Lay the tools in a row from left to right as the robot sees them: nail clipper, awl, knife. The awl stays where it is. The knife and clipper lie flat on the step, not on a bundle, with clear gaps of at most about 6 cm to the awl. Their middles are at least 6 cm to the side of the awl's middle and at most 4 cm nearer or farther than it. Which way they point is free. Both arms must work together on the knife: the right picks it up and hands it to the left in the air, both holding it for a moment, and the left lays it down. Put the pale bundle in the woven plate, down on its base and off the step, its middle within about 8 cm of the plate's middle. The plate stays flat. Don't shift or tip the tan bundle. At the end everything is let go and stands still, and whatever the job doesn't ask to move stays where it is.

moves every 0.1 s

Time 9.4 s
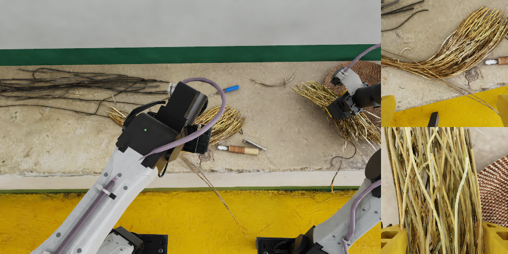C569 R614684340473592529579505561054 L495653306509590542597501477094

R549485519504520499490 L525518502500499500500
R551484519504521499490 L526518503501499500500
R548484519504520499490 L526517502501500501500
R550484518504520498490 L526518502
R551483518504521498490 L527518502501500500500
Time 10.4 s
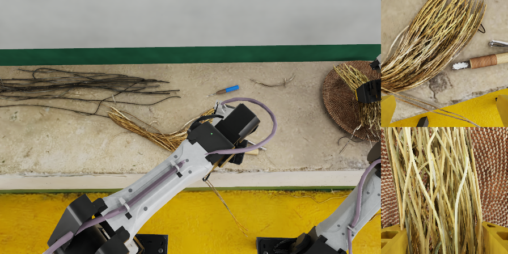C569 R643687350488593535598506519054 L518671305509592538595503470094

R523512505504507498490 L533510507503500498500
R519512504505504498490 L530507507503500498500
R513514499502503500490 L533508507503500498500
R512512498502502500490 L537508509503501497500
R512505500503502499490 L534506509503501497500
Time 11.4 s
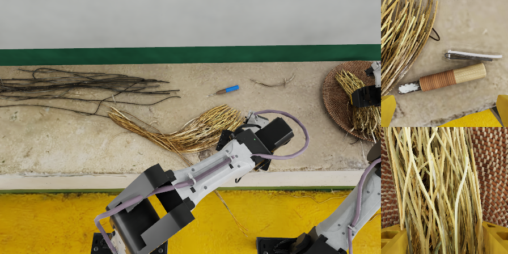C569 R646697351490592537599504516053 L539685304511593536593503464094

R512494499503501499490 L521498508503499497500
R511494499503501499490 L522498507503500497500
R511494499503501499490 L519499507503500497500
R511495499503501499490 L518498507503500497500
R510495499 L517497507503499497500
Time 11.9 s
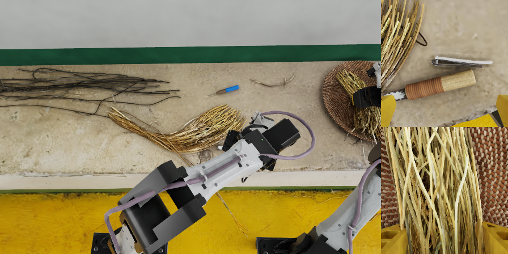C569 R647698350491592538599504514053 L544688305511593535593503463094

R506495501 L517497506503499497500
R503495502 L517497506503499497500
R502495503 L516496507503500497500
R502495502 L513495507503499497500
R501496502 L511494507503499497500
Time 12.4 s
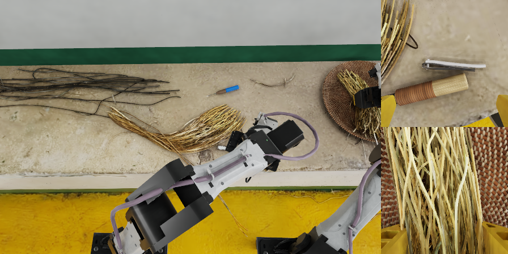C569 R648698350491592538599504514053 L546689305511593535593503462094

R501496501 L510493506503499497500
R501496501 L510493506503499497500
R500496501 L510493506503499497500
R500496501 L510493506503499497500
R500496501 L507494505503499498500
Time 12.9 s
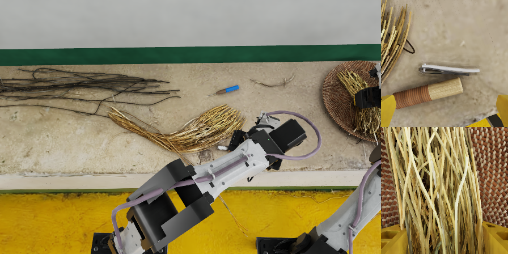C569 R649698350491592539599504515053 L548688306513592537593502463094

R500496501 L503497503
R500496501 L501499502
R500496501
R500496501
R500496501
R501496501
R501497501
R500497501
R501496501
R501497501
R501497501
R501497501
R501497501
R501497501
R501497501
R501497501
R501497501
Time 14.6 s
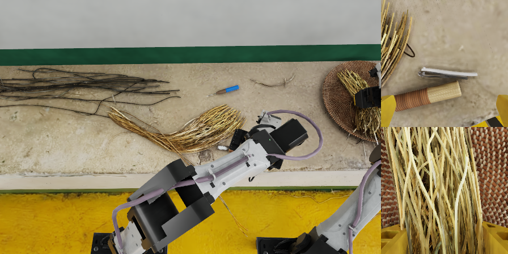C569 R649697350491592539599503515053 L549687306513591538593502463094

R500497501
hold
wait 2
L501506502
L502511503500501500500
L502520505
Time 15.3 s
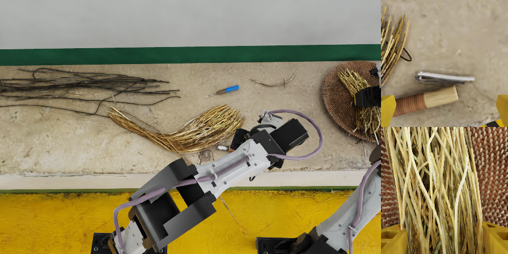C569 R649697351491591539599503515053 L550688307515591539593500463094

L500524505
L498525504498502503500
L496518502498502503500
L496515502498502502500
L496513503
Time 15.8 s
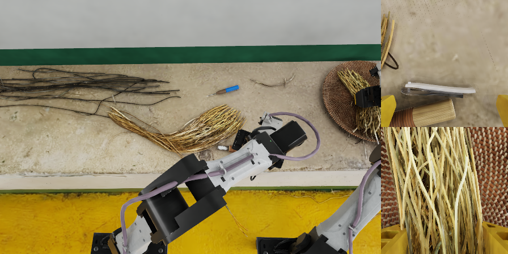C569 R649697351491591540599503515053 L552694309515591539593501462094

L495515503
L493515502498501502500
L493515502498501502500
L493515501498501502500
L491515500497501503500
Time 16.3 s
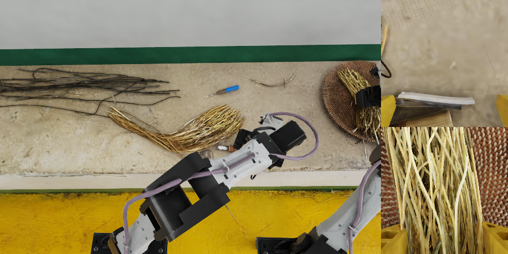C569 R649697351491591540599503515053 L554696310517590540592500462094

L490515499497501503500
L490516499497501504500
L490516499496501504500
L489516499496501504500
L490516499496500504500
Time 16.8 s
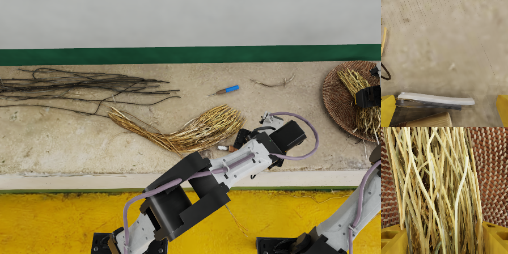C569 R649697351491591540599503515053 L554696310517590541592500461094

L490516499496500503500
L490516498496500503500
L489516498496500503500
L490516497496500503500
L490515496496500503500
L492515495496500503500
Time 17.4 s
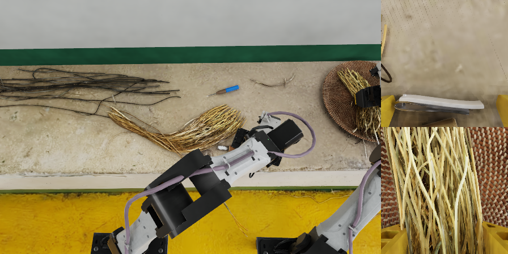C569 R649697351491591540599503515053 L553699311515591539592501462094

L494507495498501502500
L495504495
L495505495
R500501499500500500531 L495504496498501502460
R500501499500500500531 L495505495498501502460
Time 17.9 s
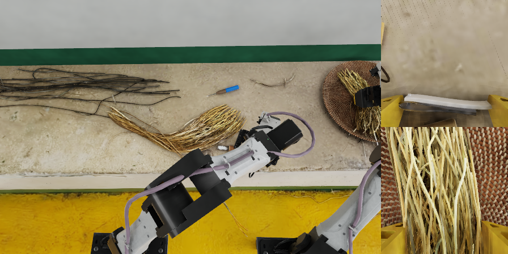C569 R649696351491591540599503515071 L553699311516591539592500462077

R500501499499500500524 L495504496499501502460
R499503499 L495504496499501502460
R500504499 L495504496499501502460
R501504500 L495504496
R504484504502501498500 L499487499500500500490
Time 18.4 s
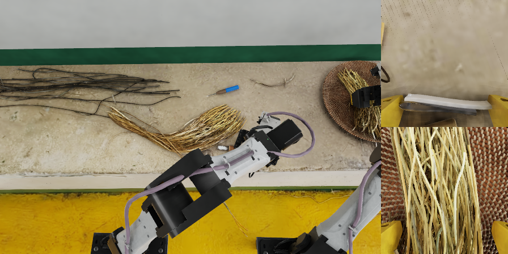C569 R649696350491591539599503515083 L553699311516591539592500462077

R507465508504501497500 L504470502502500498490
R508452509504500496500 L505455503502500497490
R508448509504500496500 L508441505504501495490
R498466495500502500500 L503439515506503492490
R490489482495504504500 L499439525507504489490
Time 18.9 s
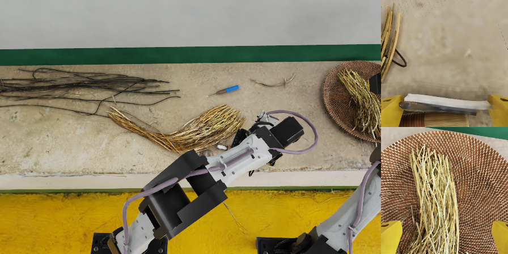C569 R649675351495590544599499515083 L549694310511593535592504460077

R485506475492505507500 L495447526507504490490
R479502477492512507500 L488456527506506493490
R475496480493518506500 L483461525505509494490
R470497481492523506495 L479465527504512494490
R462501483492525507495 L478466529504514494490
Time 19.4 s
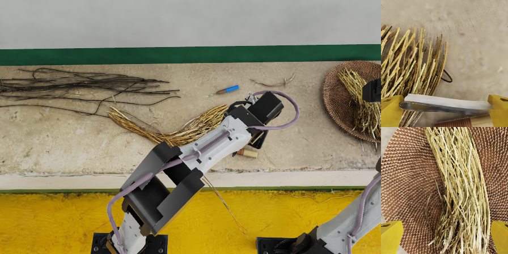C569 R640675341492593535600509498080 L538688321515593534589502455077

R470504490493519506500 L490469520505513494490
R470506488493520506500 L492471520505515494490
R469508485492522506500 L489472523505517494490
R475506488493518505500 L494472520506514494490
R472503490494519505495 L490472525506514494490
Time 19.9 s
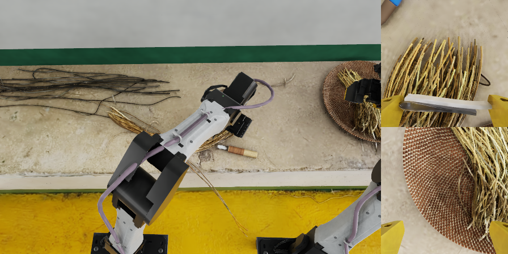C569 R628675336492595529596516475077 L529688329520594529583500444077

R468505486493522506495 L490473527506516494490
R474506488493518504500 L496473522506514494490
R472505489493519505500 L493473528506514495490
R469506485492521505500 L491477530506517496490
R475507487493517504500 L496479526506514495490
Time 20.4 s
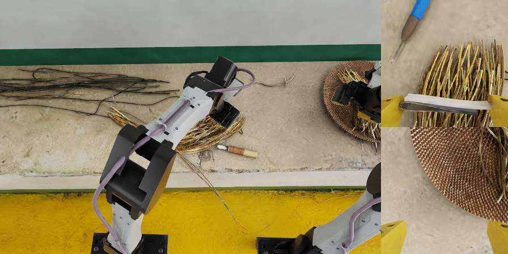C569 R616675331490597523586520454074 L522686337526593527573499432077

R472505487493519505494 L490483527505514496490
R468506483492522506494 L489484528504516496490
R474507486493518504500 L495482526505514496490
R471506486492519505500 L491482529505515496490
R468507482491521505500 L490482530505517496490
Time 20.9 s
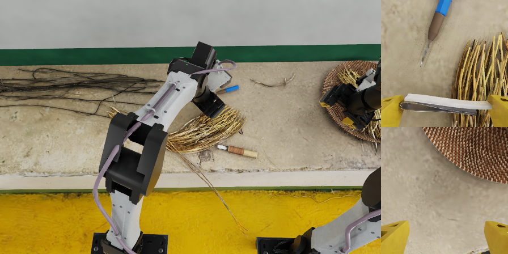C569 R605675327488597519573522436069 L514687345529594520563497422077

R474508484492517504500 L495482527506514495490
R471507483492519505495 L490483529506514496490
R468507481491522506495 L488482530505516496490
R473507485492518505500 L494482527507513495490
R470507485491519505500 L492485527507514496490
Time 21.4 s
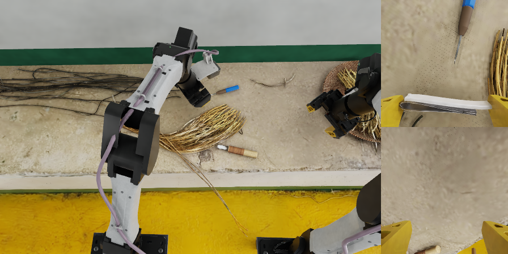C569 R594676321485598515556521420064 L505688354532594515551496414077

R467508482490522506500 L493487525506516496490
R472508484491517505500 L499486523507514496490
R469506483492519506495 L498493520507510496490
R466507481491522507495 L499498517506507496490
R471507485492517505500 L502495514505504496490
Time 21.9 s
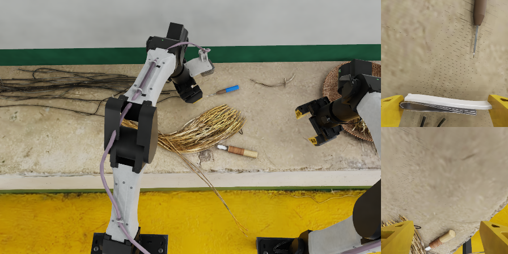C569 R582676315481598510537516408060 L502691359534593511540496409077

R469507485492519506500 L504501512505503496490
R466508481491522507500 L506504512506502496490
R472507484492517506500 L507501509505501496490
R469506486492519506495 L505506503502501496490
R466507484491522506495 L506507504502501496490
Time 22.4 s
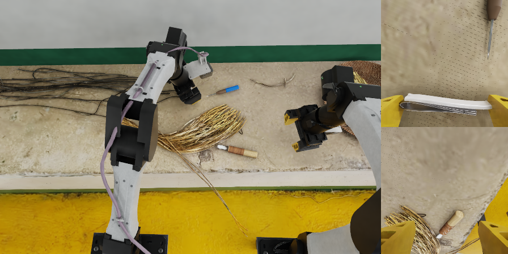C569 R571677310476597507516511402057 L502696361535593513539498408077

R471508486492517505500 L506503504502501496490
R472508487492519506500 L505502503502501497490
R473509487492520506500 L505499505503501497490
R473509486492518505500 L505497505503500497490
R478513490493513504500 L505496504502500497490
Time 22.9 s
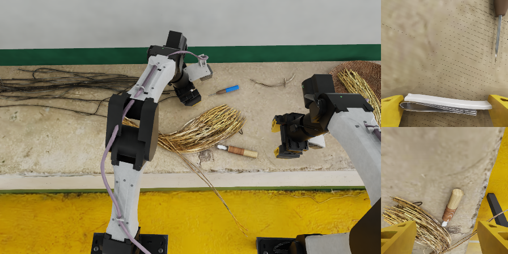C569 R560677306471595506495505400056 L502699361536592514539499408077

R484518493495509503500 L504496503501500497490
R487521493495507502500 L504497502
R489520492495505501500 L504497502
R490517493495503500500 L504497502
R491516494495503500500 L504497502
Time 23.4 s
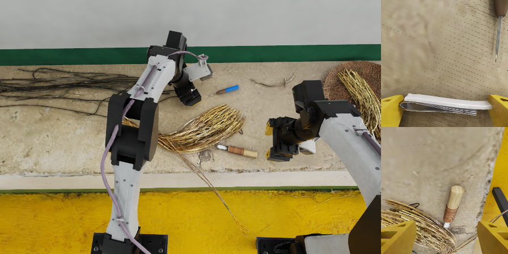C569 R556681305469595507488503401056 L502699361536592514539499408077

R492516494496502500500 L504498502
R492518494496502500500 L503498502
R492518493495502500500 L502498502
R493516493495502500500 L502499502
R495514494495501500500 L501499502
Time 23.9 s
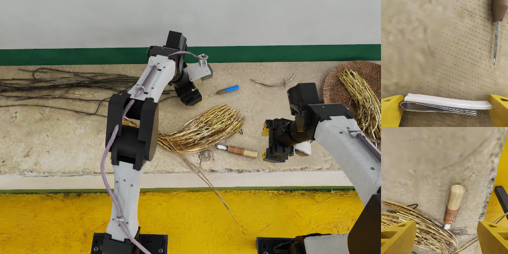C569 R554684305469595508486504401056 L503699361538592514538498408077

R497513494495501500500
R497512494495500500500
R497513494495500499500
R497513494496500499500
R498511495496500499500
R500508496497500499500
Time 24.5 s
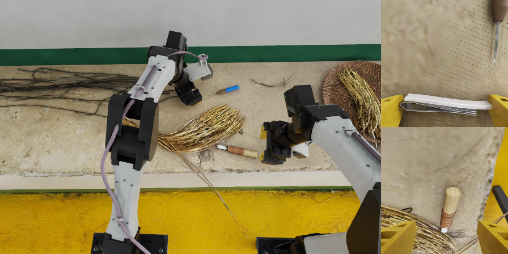C569 R553686304469595505486500401056 L503699361538591514538498408077

R500504499
hold
hold
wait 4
R498506499500502500494
R496511497500504500494
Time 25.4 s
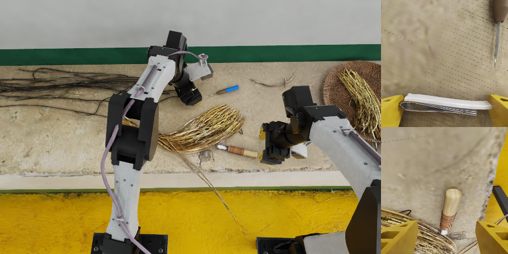C569 R553688304469595505485500401051 L503699362538591514539498408077

R493518494499507500493
R493519493499508500495
R494517493498508500500
R497511495498507499500
R498509498499505499500
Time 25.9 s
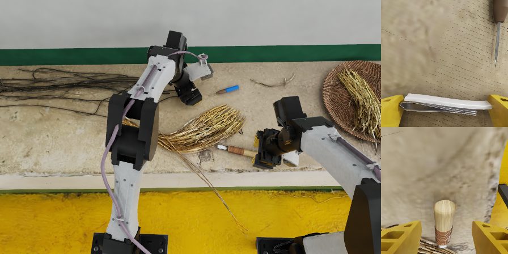C569 R550694302469595507478500402046 L503699362538591514539498408077

R498509500500503499500
R498510499
R499508499
R500508499
R499508500
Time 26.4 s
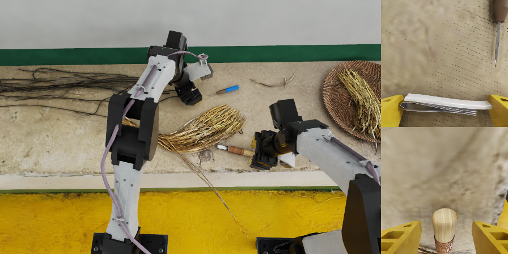C569 R548698302469595508477500403046 L503699362538591514539498408077

R499507500
R499506499
R501503500
R501502499
hold
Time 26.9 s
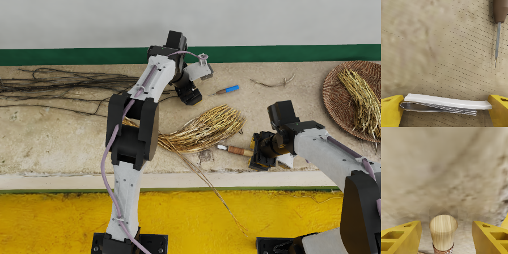C569 R548700302469595507476500403046 L503699362538591514539498408077

hold
R501501500500500499460 L500499500500500500517
R501500500500500499460 L500499500500500500517
R501500500499500500478 L500499500500500500515
R501500500499500500478
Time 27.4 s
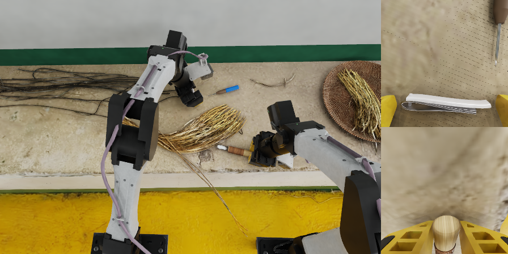C569 R548700302469595507476500403022 L503699362538591514539498408093

R501500500500500500479
hold
R500490504501500500490 L501482504503500500500
R500479508503500500490 L502464510505500499500
R499464510504500500490 L502451509505500499500
R498451514507500501490 L501446507505500499500
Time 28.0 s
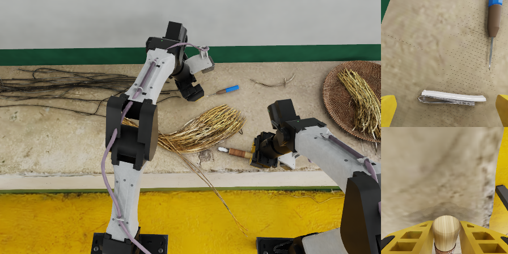C569 R549696300470596503476496403022 L504690364539591516539500408093

R499449525509498502490 L506456490502500500500
R500456533509497502490 L512463477500500500500
R502464536507495502490 L516465466498500501500
R502476528505495502490 L516469469
R503484523504492502490 L517472468501500498487
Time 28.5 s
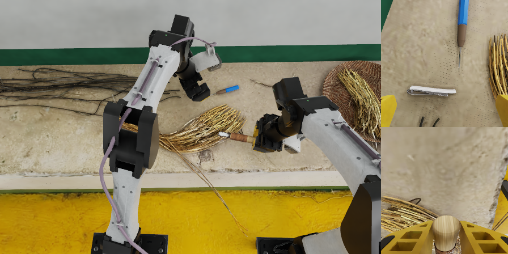C569 R548684309470595505481500402022 L508680357539591514538498407090

R503487520503488502490 L516476464502499495487
R503486522504484502490 L519475460503499493494
R502487520505487502490 L517475467503499494500
R502487521505486503490 L520475466503500493488
R502487522504485503490 L521477464503500492488
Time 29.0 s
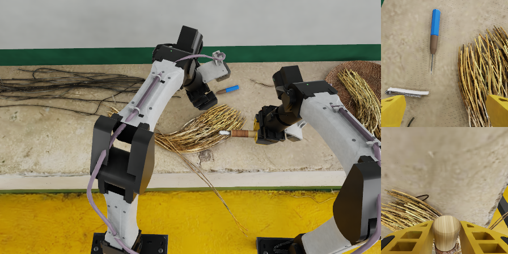C569 R549683313471596499496498400022 L514675345543588519539500408072

R503487526504483503490 L523478457502500491494
R502488522504486503490 L519479465501500492500
R501488522505486504490 L519479464501500492487
R502488522504485504490 L519480464502500492487
R502488524504485504490 L520481461502500492494
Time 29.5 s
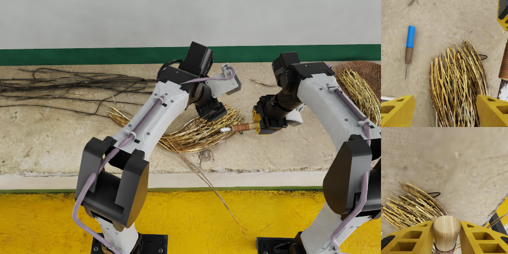C569 R550681320471595492515496401022 L521670333550584522539501408057

R502489522504487503490 L519481464502500492500
R502489520504488503490 L517489472501499494487
R503489518504489503490 L514497479499499495487
R503490518504490503490 L513502483499500496494
R504491516504492503490 L510502485
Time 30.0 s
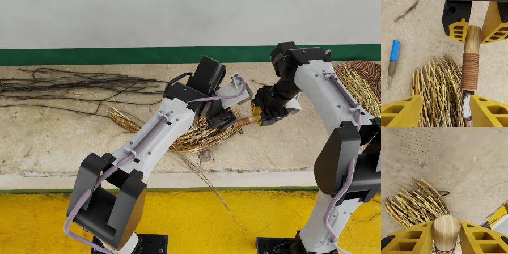C569 R550680325471595488529496404022 L528669326555580523539500408044

R504491514504493503490 L509500487
R504491512504494502490 L508499487
R504491512503495502490 L507500488501500498500
R504491512503495502490 L505502488
R504492512503495502490 L505502488
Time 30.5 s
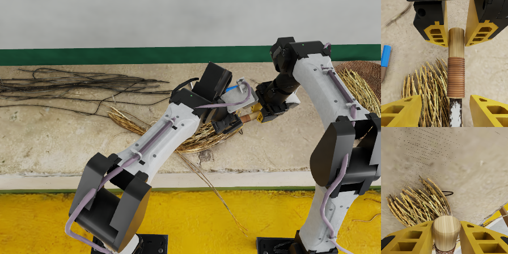C569 R550680327471595485536497407022 L532670324557579523538499408044

R504493511503497502490 L502499490
R504493509504498502490 L500497492
R504493507503499502490 L498497494
R504493507503500502490 L498497494
R504493507503500502490 L498497494
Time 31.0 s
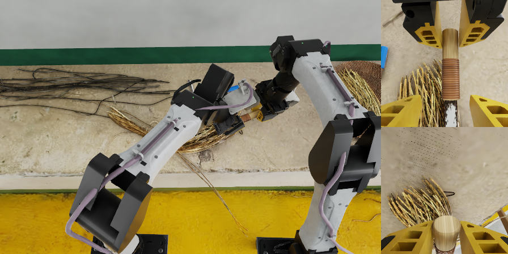C569 R550680328471595485539497408022 L533670323557579523539498408044

R504493507503501502490 L498497494
R503494505 L498496495
R501496503 L499495497
R499496502 L499497498
R499497501
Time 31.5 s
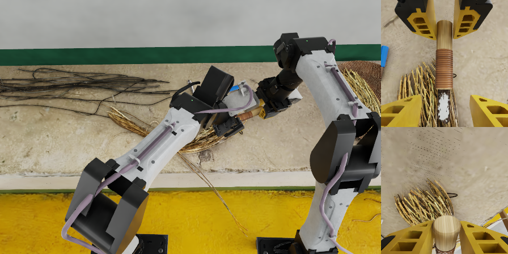C569 R552678330471595488538500408022 L533669322557578524539500408044

R499498500
hold
hold
hold
L503504502
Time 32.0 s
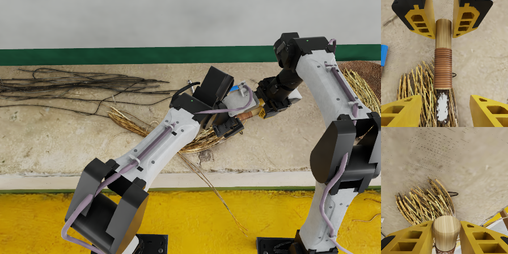C569 R551678330470595488538500407022 L532669322557578524539500408044

L506507504
L508513505
L508518506
L507523506497499501500
L506523506496499502500
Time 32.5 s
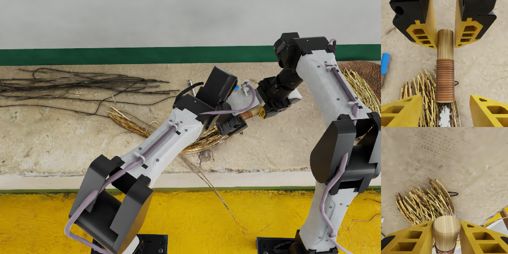C569 R551678330470595488538500407021 L535670324559576526539502408044

L505521504496499502500
L506520504497500502500
L507518505
L505517504
L505516504497500502500
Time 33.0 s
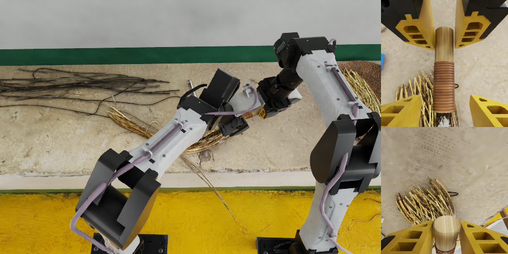C569 R551678330470595488538500407021 L537674324559577525539501408044

L505515505
L504514505498499501460
L504510505499499501460
L503508504499500501480
L503508504498500500481
L503508504498500500481
L503508504
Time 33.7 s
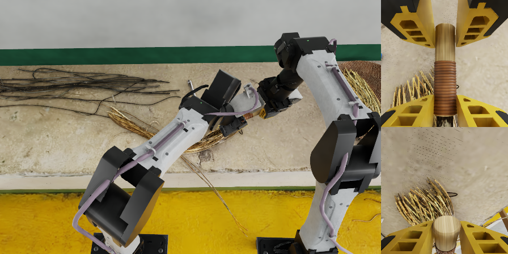C569 R552678330471595488538500408021 L538675324558577525539500408019

L502508504
R498500500 L501508503
R496499500 L499507502
R495499499 L499507500
R495499499 L498506500
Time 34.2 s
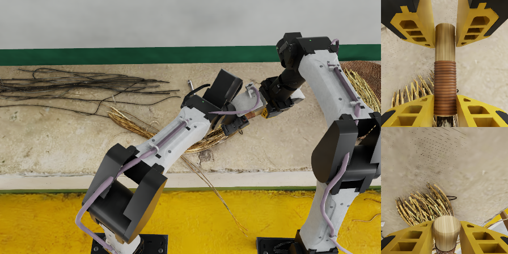C569 R554678330472595488537499407021 L539676325559577524538500407019

R494499499 L498506500
R494499499 L498506500
R495499499 L498506500
R495499499 L498506500499499502514
R495499499 L498506500499499502509
R495499498 L497505500499499502507
R503501499 L498497499
R509502500500500496490 L500492499
